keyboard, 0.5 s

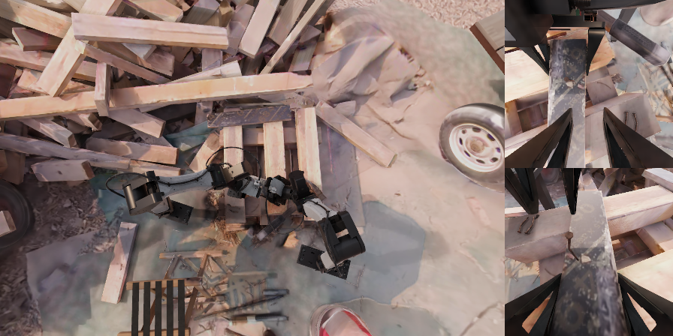R 72 1154 153, -74 63 23, 30 1 95, 75. L -15 1100 141, 47 87 -15, -30 -1 -96, 42. Camera 1168, 0 98 21, 100 0 0

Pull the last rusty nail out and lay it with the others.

R> x41 L> d31 f12 w14 k6 l16
